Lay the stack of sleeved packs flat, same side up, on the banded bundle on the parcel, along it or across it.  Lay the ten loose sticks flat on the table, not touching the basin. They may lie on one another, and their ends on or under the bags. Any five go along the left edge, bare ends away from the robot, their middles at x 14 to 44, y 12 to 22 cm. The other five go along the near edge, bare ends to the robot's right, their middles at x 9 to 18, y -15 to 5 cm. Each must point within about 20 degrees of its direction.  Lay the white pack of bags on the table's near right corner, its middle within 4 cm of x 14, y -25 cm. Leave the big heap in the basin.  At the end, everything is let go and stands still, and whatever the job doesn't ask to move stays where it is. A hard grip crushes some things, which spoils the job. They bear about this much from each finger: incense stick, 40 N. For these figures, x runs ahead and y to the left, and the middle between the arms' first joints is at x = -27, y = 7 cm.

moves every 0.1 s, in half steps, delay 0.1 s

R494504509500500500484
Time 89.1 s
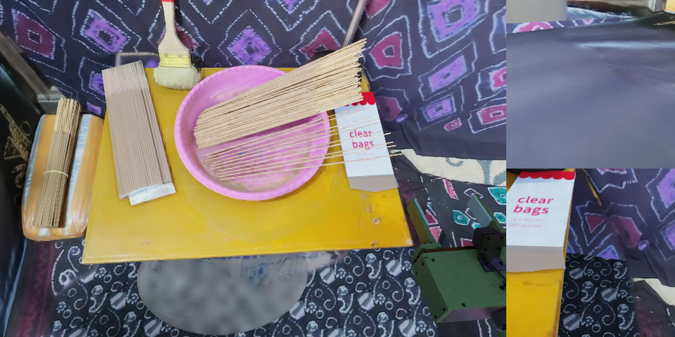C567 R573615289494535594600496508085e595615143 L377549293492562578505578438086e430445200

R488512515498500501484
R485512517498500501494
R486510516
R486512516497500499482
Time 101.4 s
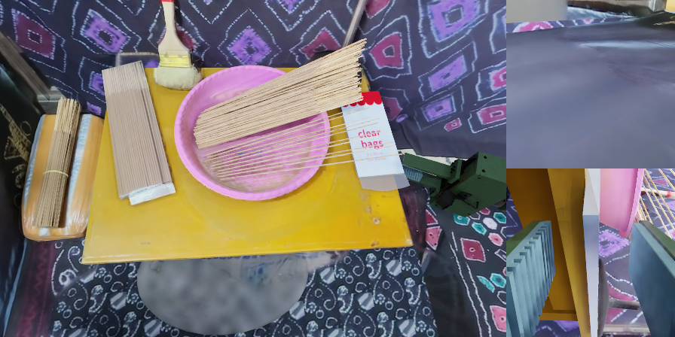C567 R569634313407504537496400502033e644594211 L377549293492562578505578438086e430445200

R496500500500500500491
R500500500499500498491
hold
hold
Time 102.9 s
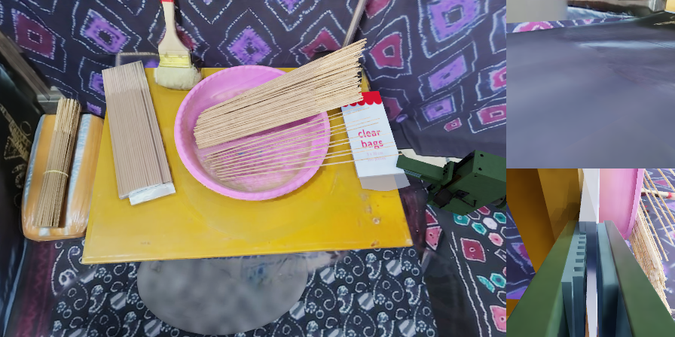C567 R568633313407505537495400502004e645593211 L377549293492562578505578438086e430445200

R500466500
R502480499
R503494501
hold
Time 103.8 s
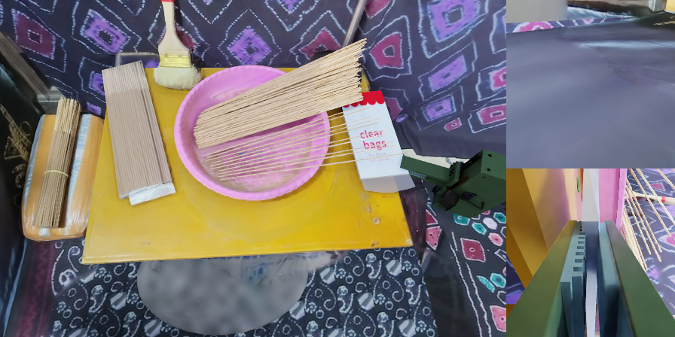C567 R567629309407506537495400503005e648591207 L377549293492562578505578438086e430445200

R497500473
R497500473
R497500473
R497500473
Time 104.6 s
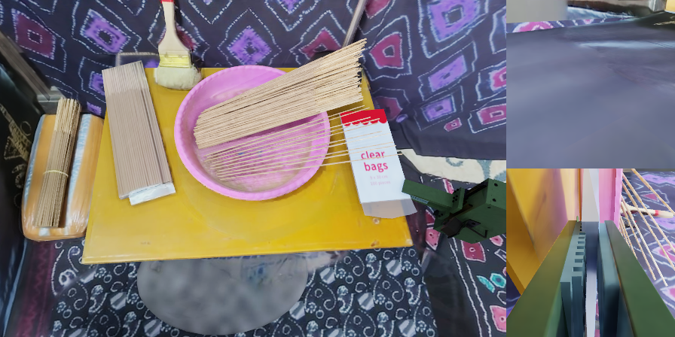C567 R565629298408504538497400502005e651588197 L377549293492562578505578438086e430445200

R498500475
R497500473
R496500472500502500496
R495500474
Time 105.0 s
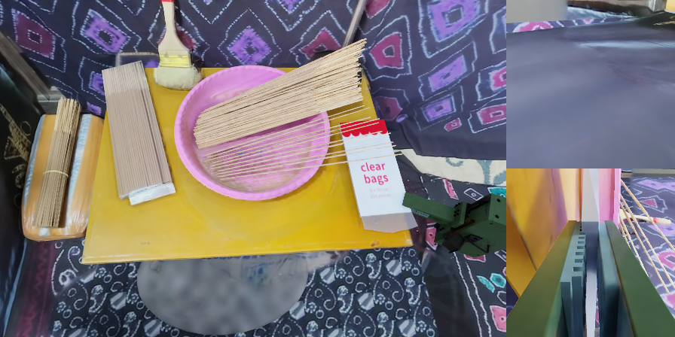C567 R565629292408504539497400502005e653587193 L377549293492562578505578438086e430445200

R497500473
R497500473
R497500473501502502496
R497500473
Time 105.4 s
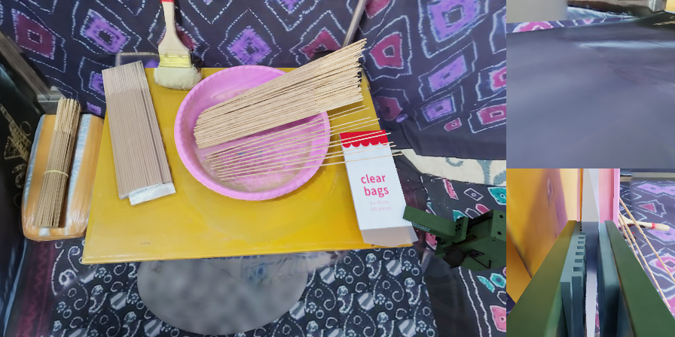C567 R564628286408503540497400502005e654585188 L377549293492562578505578438086e430445200

R497502473
R495500474
R495500474
R497500476500502500496
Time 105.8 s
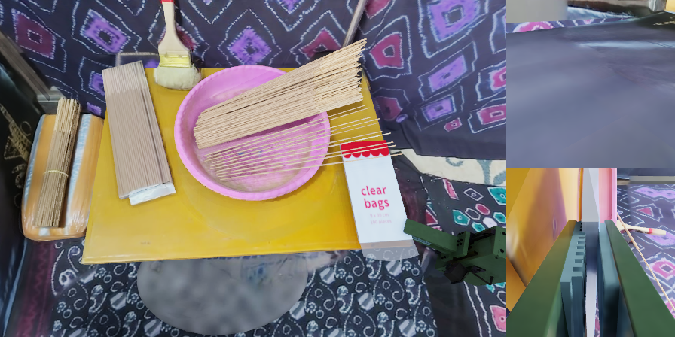C567 R563629281408503540497400502005e655583185 L377549293492562578505578438086e430445200

R499500484
R497502485
R496502483
R498500482
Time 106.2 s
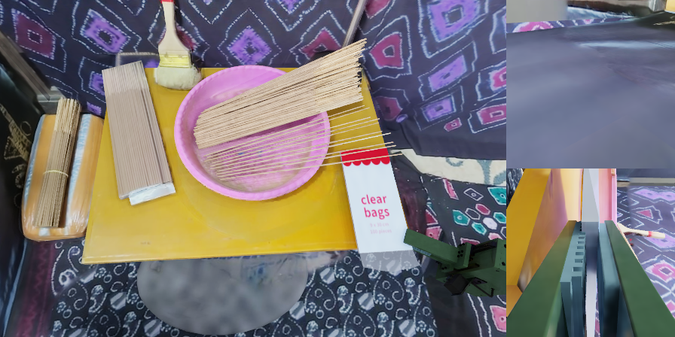C567 R562629277409503541497400502005e656582182 L377549293492562578505578438086e430445200

R500500486
R499502487
R499502487
R498500489503502501496
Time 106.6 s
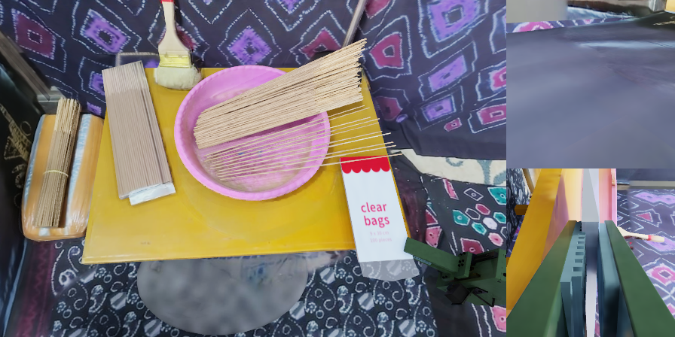C567 R562629274409503541497400502005e656581180 L377549293492562578505578438086e430445200

R498502494
R498508494
R500508496
R500506496
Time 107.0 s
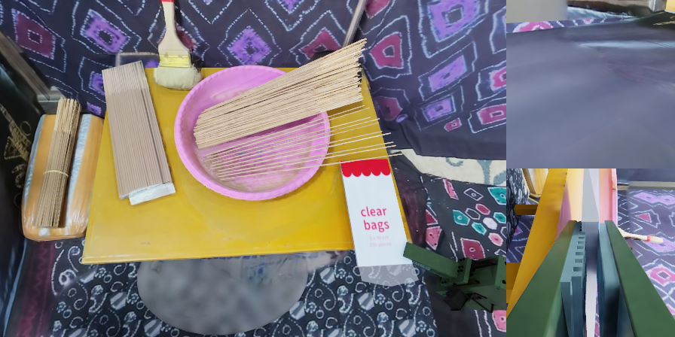C567 R562630273409503542498400501005e656582179 L377549293492562578505578438086e430445200

R500506496
R500508496
R498508497
R497508495
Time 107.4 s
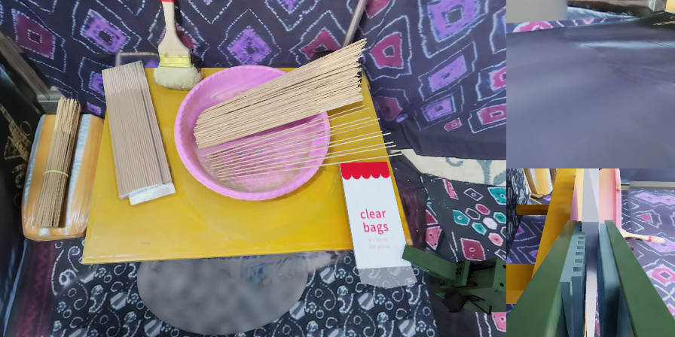C567 R562631272409502542498400501005e655582178 L377549293492562578505578438086e430445200

R498508494
R500508496
R501506497
hold
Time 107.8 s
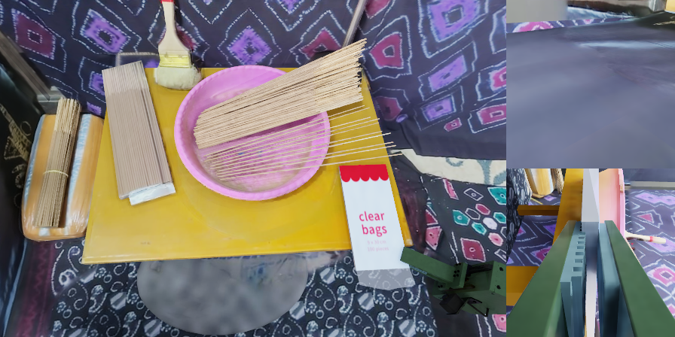C567 R562633272409502542498400501005e655583178 L377549293492562578505578438086e430445200

hold
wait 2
R500502500500500500536
R500506500500500500536
R510504494500500500522
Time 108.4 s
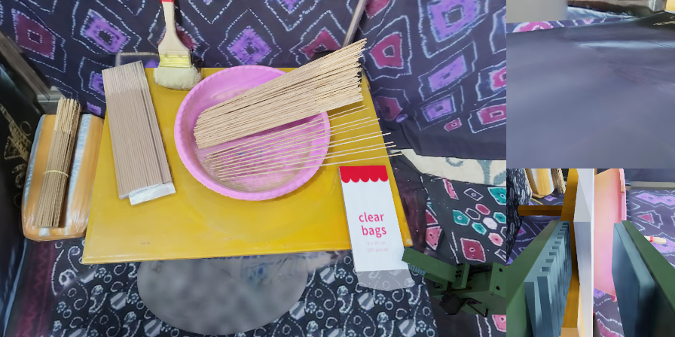C567 R562633271409502542498400501038e655583178 L377549293492562578505578438086e430445200

R520500490
R524498489
R526498488
R516500492
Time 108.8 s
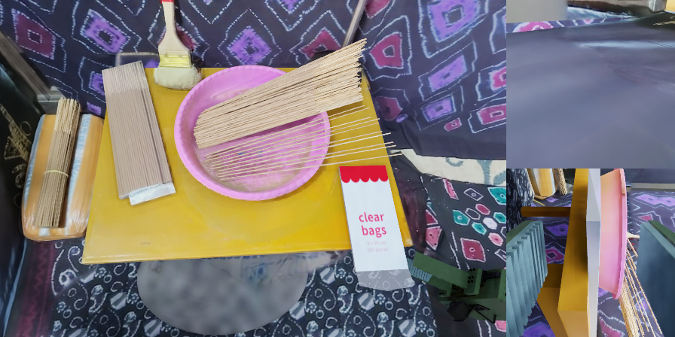C567 R566634269409502542498400501040e656581176 L377549293492562578505578438086e430445200

R515498493
R521494491
R524492489499500498500
R522494490
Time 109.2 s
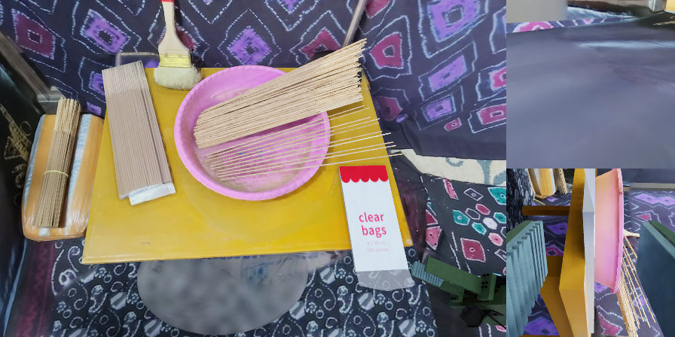C567 R570633267409503542497400501040e659575175 L377549293492562578505578438086e430445200

R517454489494504487500
R510414486488506477500
R512406478484504472493
R515416479485508469493
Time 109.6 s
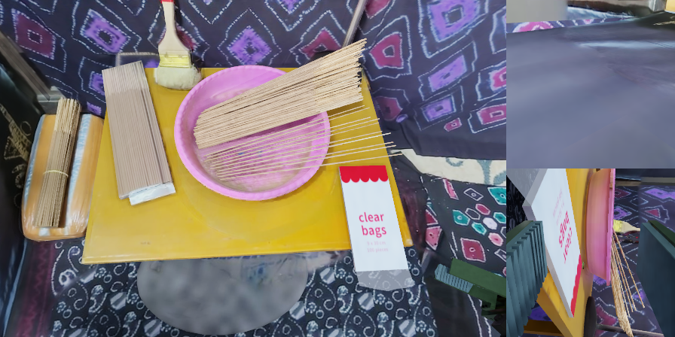C567 R573618264412518544484402509036e665552174 L377549293492562578505578438086e430445200

R515418476484508468491
R519422474480506465492
R517422475482506464490
R515420476483508466492
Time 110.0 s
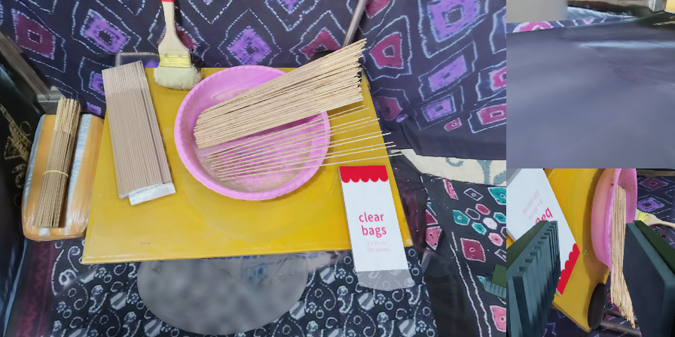C567 R576600259423545545462410523023e668512179 L377549293492562578505578438086e430445200

R513454487491504479500
R505490497500500493500
hold
hold
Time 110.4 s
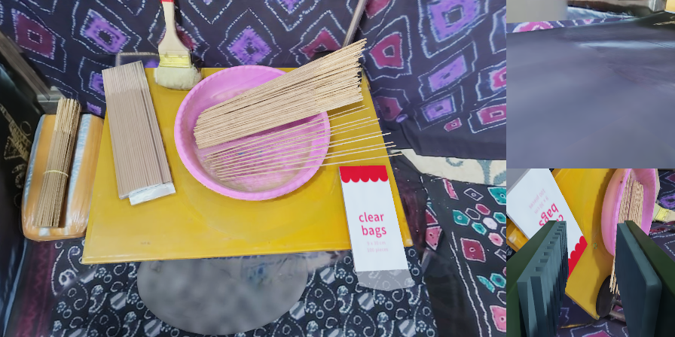C567 R577594257428553545455415528021e663492182 L377549293492562578505578438086e430445200

hold
R504500502e498496504
R509504511497502492500e493480514
R515508519494506483500e483462532
R520510528494506475500e473444551
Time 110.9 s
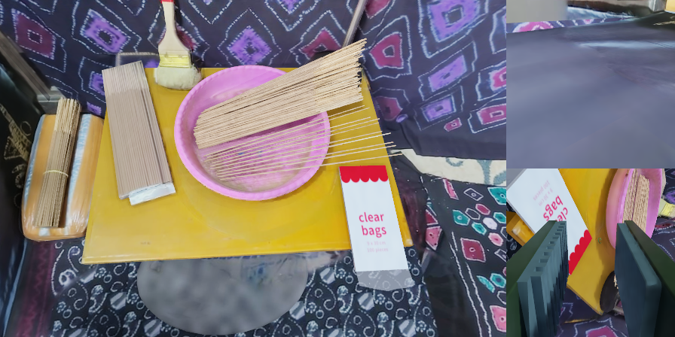C567 R579595260432558546451419530021e661487186 L377549293492562578505578438086e430445200

R518510536493506471500e464436570
R506508543492506469500e452434592
R489508550495504470500e441436612
R468510554499500472500e431448630
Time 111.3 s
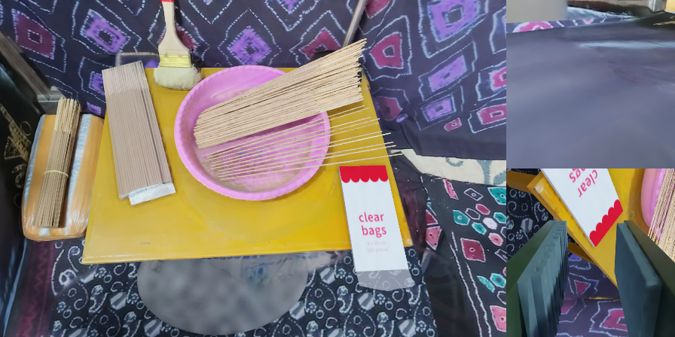C567 R580597270449573546436433536021e651475205 L377549293492562578505578438086e430445200

R438512552500500478500e421464643
R404512547504494483500e410482655
R374516533503492493500e402506658
R351518515502492503500e400528655
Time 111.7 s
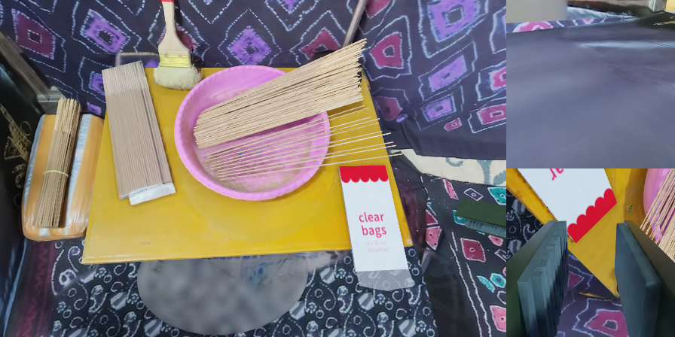C567 R561599281457577547429439535021e633471235 L377549293492562578505578438086e430445200

R335516494500490512500e400548640
R329514479497492518500e400562629
R340508462495494522500e406570608
R354500454495496525500e416572587
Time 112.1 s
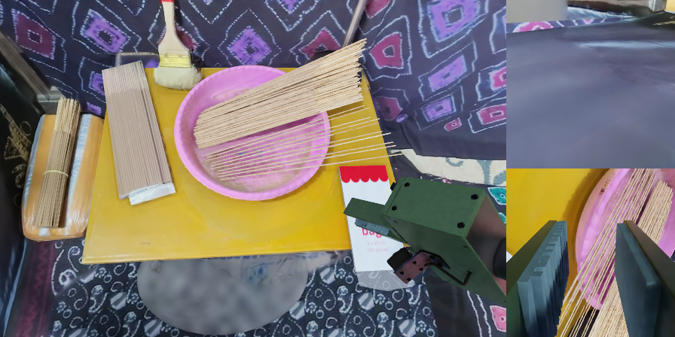C567 R526601278446571544435431532021e614481261 L377549293492562578505578438086e430445200

R381496455494496523500e432564565
R413494461493498519500e450550544
R450496475495500510500e472528523
R482500490e489510509
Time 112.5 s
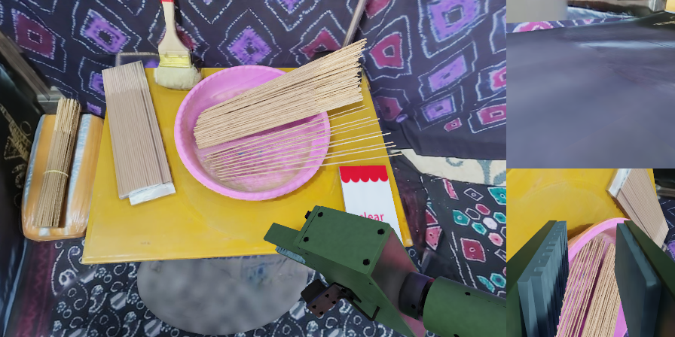C567 R506599270436565541445424534021e602492273 L377549293492562578505578438086e430445200

hold
hold
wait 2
R494504509501498497500e494502502
R473520532501498494500e479512511
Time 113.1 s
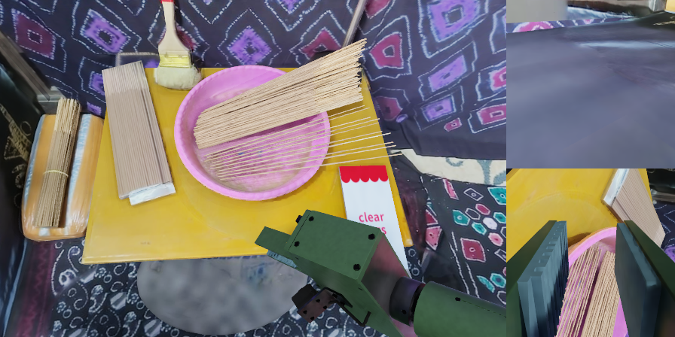C567 R505600270436565540444424534021e599494275 L377549293492562578505578438086e430445200

R448536560503500493500e461532525
R427546578502500492500e448546531
R408550583498500494500e440554532
R395546581496500498500e434558531
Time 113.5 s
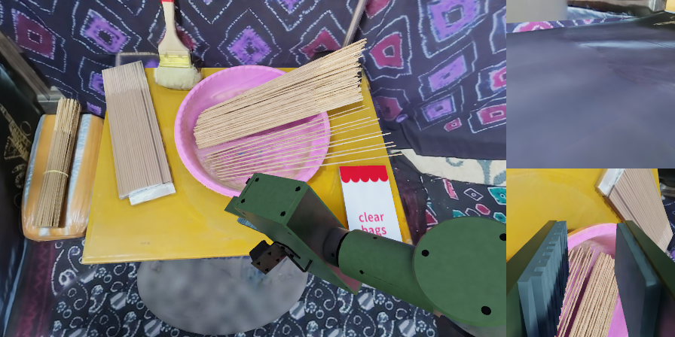C567 R490609287440568541440427533021e591501279 L377549293492562578505578438086e430445200

R392538572496500500500e435558525
R400528559494502502500e444554520
R418518543495502503500e455544512
R450510522495500503500e474526507
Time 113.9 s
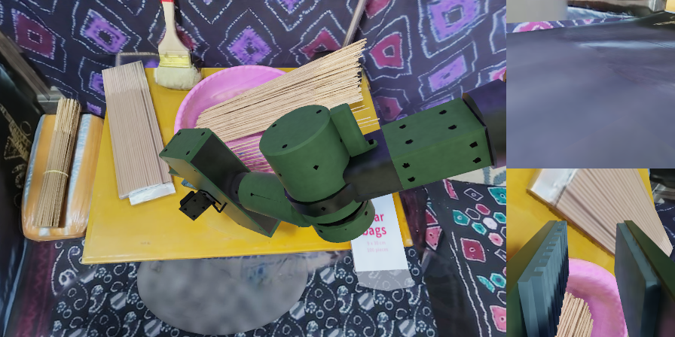C567 R470614301439569540441427536020e580511284 L377549293492562578505578438086e430445200

R483504506e492510503
hold
hold
hold
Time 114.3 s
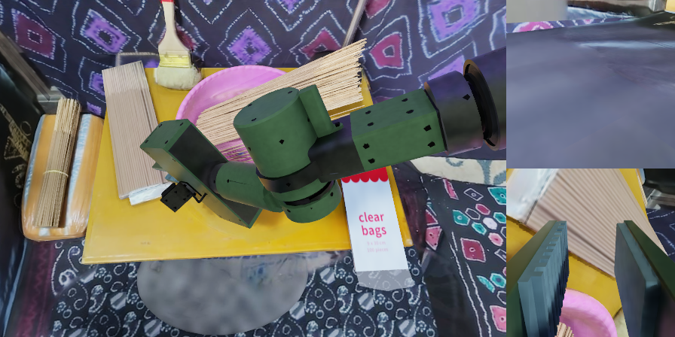C567 R467615301438569538441428536020e576515285 L377549293492562578505578438086e430445200

hold
R489500512501502502500e495512503
R463502538504508502500e477536505
R434506564507516503500e455562508
R417514577507522503500e437584505
R419524581501528502500e429596500
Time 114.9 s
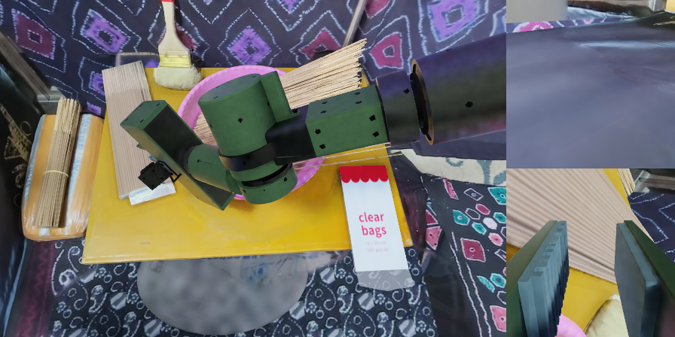C567 R455616315442566548447425539020e569526285 L377549293492562578505578438086e430445200

R430534569494530499500e428596492
R448542552491526497500e435586487
R466544532489522498500e450568485
R483532514492514498500e469542489
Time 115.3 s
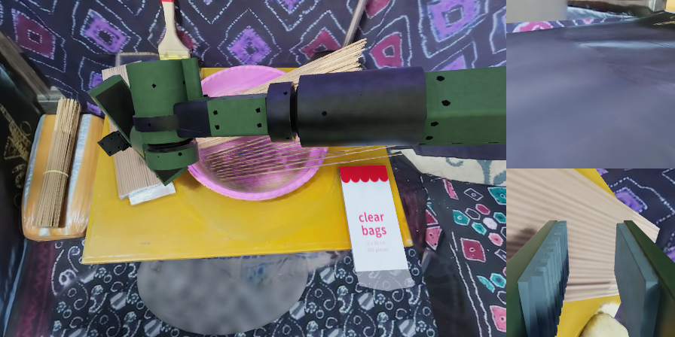C567 R444624328454569555455428553020e557542284 L377549293492562578505578438086e430445200

R494512502e488516496
hold
hold
hold
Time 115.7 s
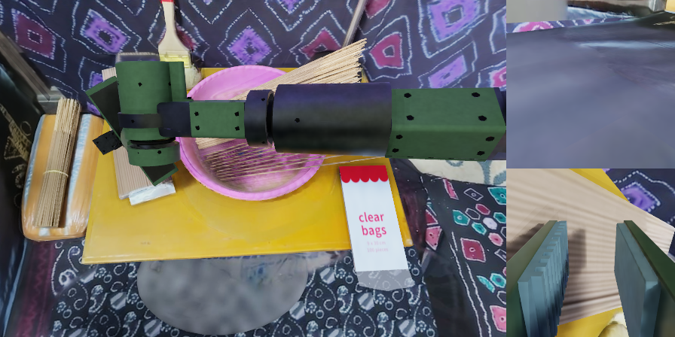C567 R443625328455570555456429554020e554546283 L377549293492562578505578438086e430445200

hold
R502504499500500500479
R502508496500500500480
R504508495
R503506498
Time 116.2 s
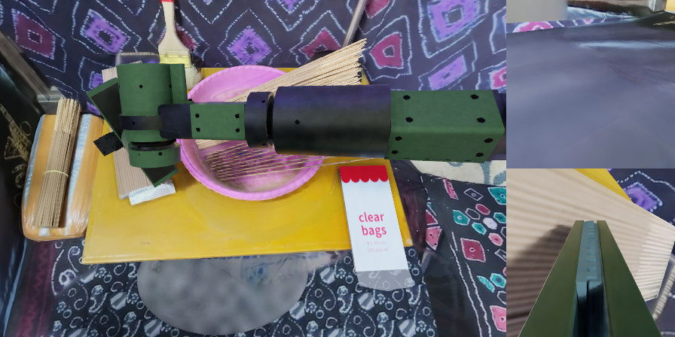C567 R443626327455570555456429555000e554546283 L377549293492562578505578438086e430445200

R502506496
R504506495
R504506495
R503506498
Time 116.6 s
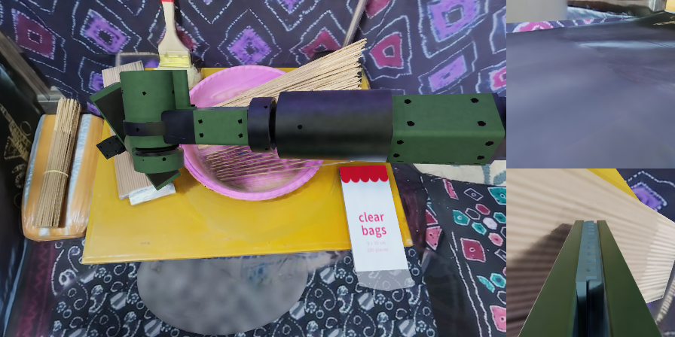C567 R444627327455570555456429555000e555547283 L377549293492562578505578438086e430445200

R502506496
R504506495
R504508495
R503506498
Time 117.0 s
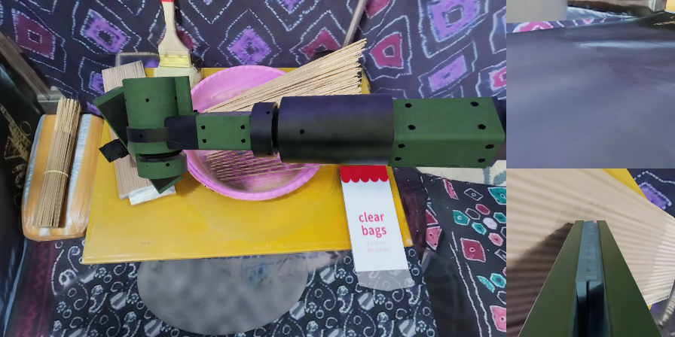C567 R444629326455570555456429555000e555548283 L377549293492562578505578438086e430445200

R502506496
R502506496
R504508495
R505506497
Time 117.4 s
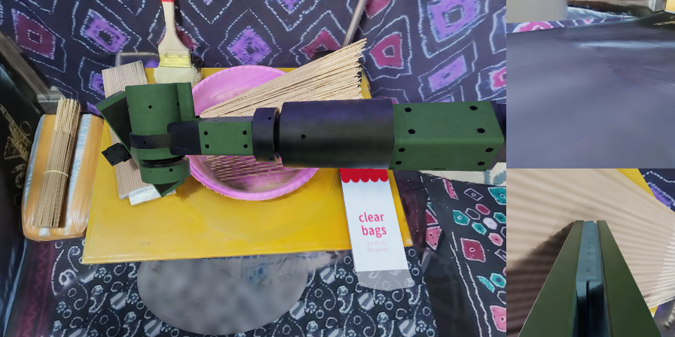C567 R445630325455570555456429555000e556549283 L377549293492562578505578438086e430445200

R502506496
R502508496
R500500500
R500500500
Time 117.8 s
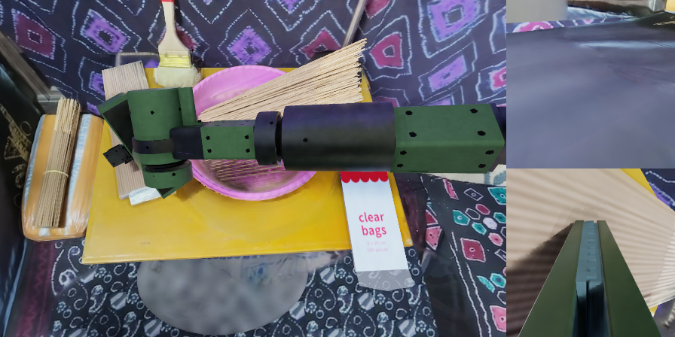C567 R445630325455570556456428554000e556549283 L377549293492562578505578438086e430445200

R501502497
R500498500
R500498500
R500498500
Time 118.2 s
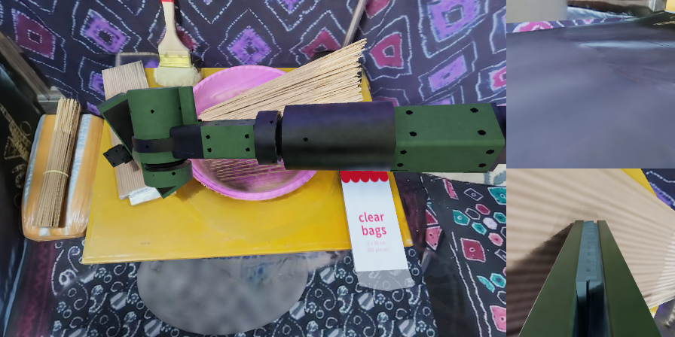C567 R445630325455570555456429554000e556549283 L377549293492562578505578438086e430445200

hold
hold
R504502488
R506504477
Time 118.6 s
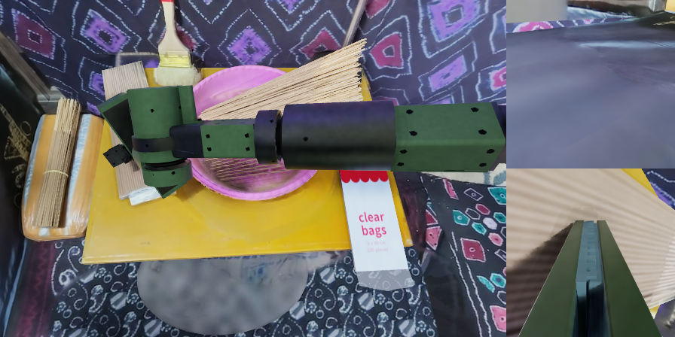C567 R445630324455570555456429554000e556549283 L377549293492562578505578438086e430445200

R503502486
R502502484
R503502475
R503500472
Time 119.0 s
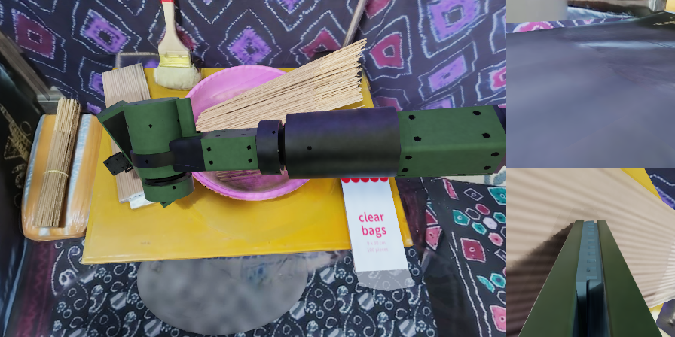C567 R446630320455570556456428554000e557549283 L377549293492562578505578438086e430445200

R502502477
R503502479
R503502472
R502502470
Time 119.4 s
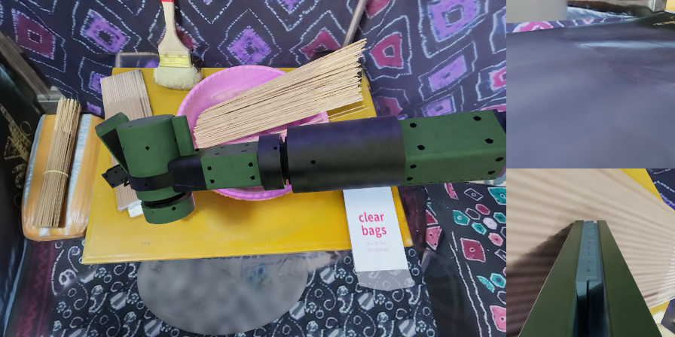C567 R447630315455570556456428554000e557550283 L377549293492562578505578438086e430445200

R502500477
R502500477
R503502475
R503502472
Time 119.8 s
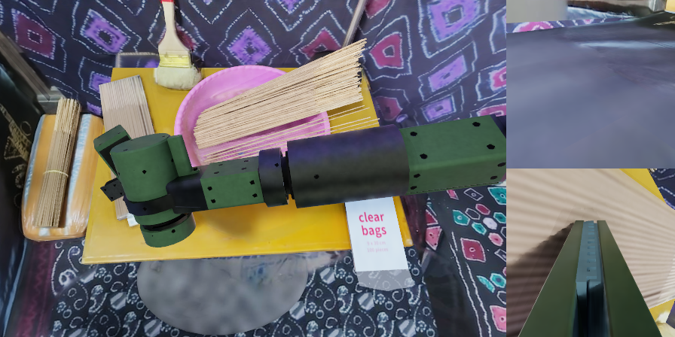C567 R447630310455570556456428554000e557551282 L377549293492562578505578438086e430445200

R502500477
R502502477
R504502473
R502500470
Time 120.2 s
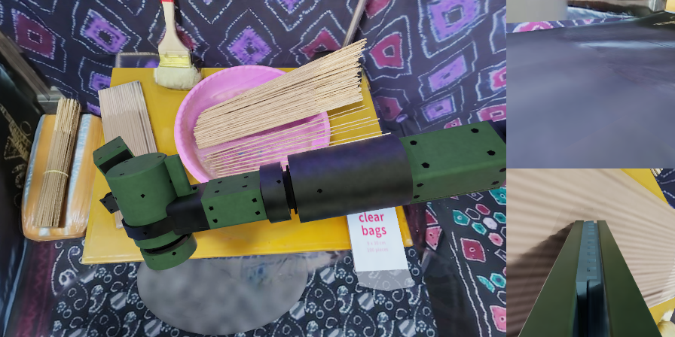C567 R448630305455570556456428554000e557551282 L377549293492562578505578438086e430445200

R501502476
R502502477
R504502473
R502502470
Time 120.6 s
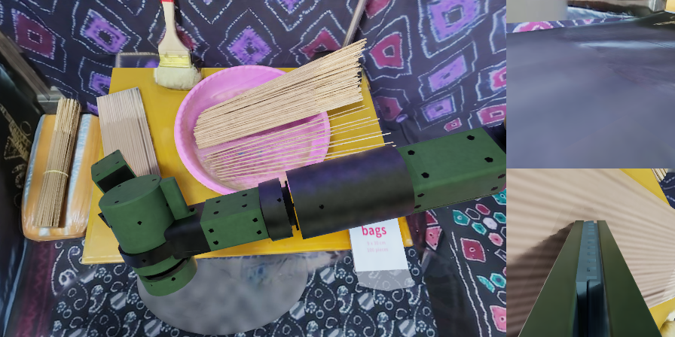C567 R448630299455570556456428554000e557552282 L377549293492562578505578438086e430445200

R503502475
R504502476
R503502472
R502502470
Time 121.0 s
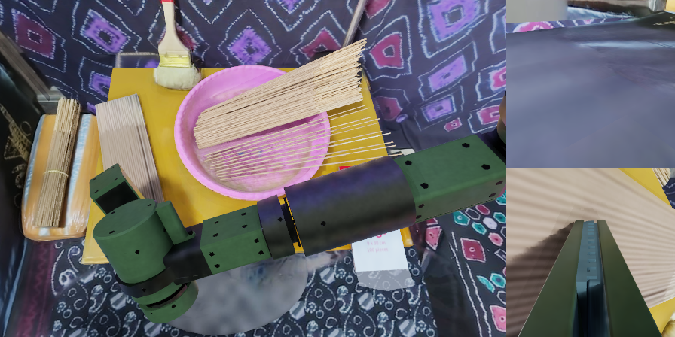C567 R449630294455570556457428554000e556553282 L377549293492562578505578438086e430445200

R501502476
R503504475
R503502472
R504504469
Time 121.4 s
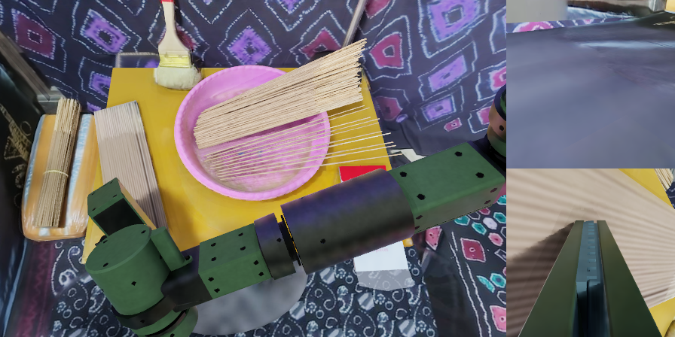C567 R449630289455569556457428554000e555555281 L377549293492562578505578438086e430445200

R504502476
R503502475
R503502472
R502502470
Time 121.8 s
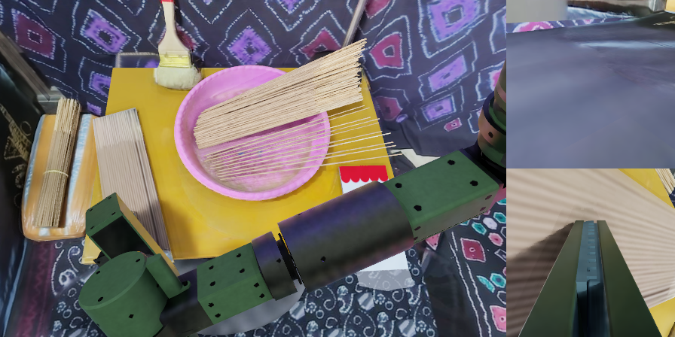C567 R450630284455569556457428554000e553556280 L377549293492562578505578438086e430445200

R503502475
R503502475
R503504472
R503504472
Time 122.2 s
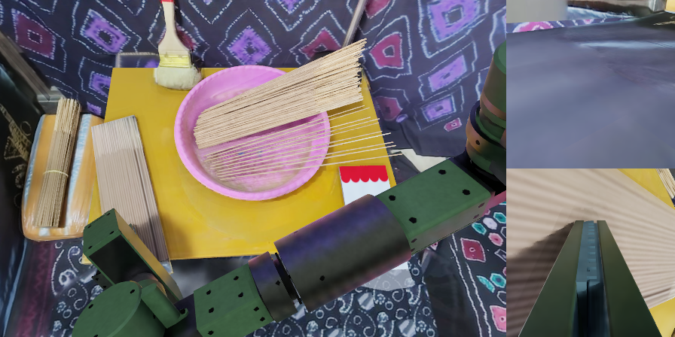C567 R451630278455569557457428554000e552557280 L377549293492562578505578438086e430445200

R503502475
R501490483501496502500
R501478490502492503500
R513462487510482508514
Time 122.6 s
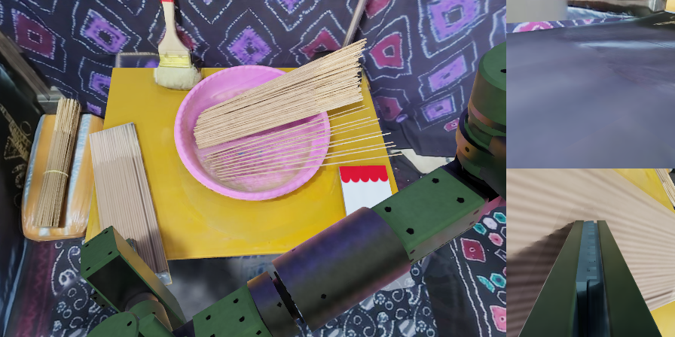C567 R451629273453569555455428553000e553557280 L377549293492562578505578438086e430445200

R527448483516474514512
R521468491508486509500
R506492501
hold
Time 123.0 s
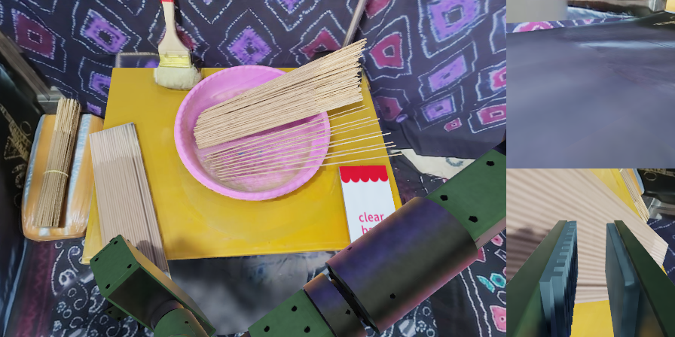C567 R455623271443563553454422543012e559553282 L377549293492562578505578438086e430445200

hold
R510500494502496503500
R520500487504494507500
R523502488504494507500
R519502488504494507500
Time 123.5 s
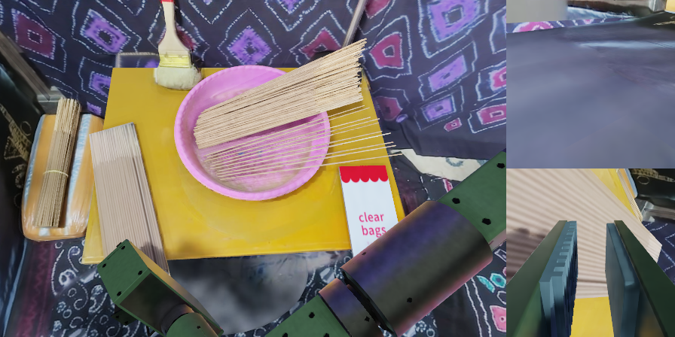C567 R457622269439559553456419539012e563554282 L377549293492562578505578438086e430445200

R520500487504492507506
R522500486504492507506
R525500487505494508500
R520500487504494507500
